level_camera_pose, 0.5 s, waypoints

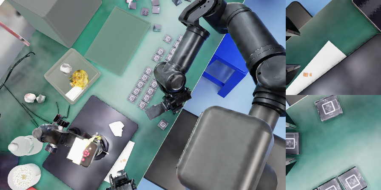R 126 994 134, -1 100 0, -48 0 88, 52. L -73 916 -185, 0 100 0, -33 0 94, 52. Camera 1009, 0 98 18, 100 0 0
R532748284499600500452500588052 L482729204500600500467500594052

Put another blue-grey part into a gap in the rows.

R532749284
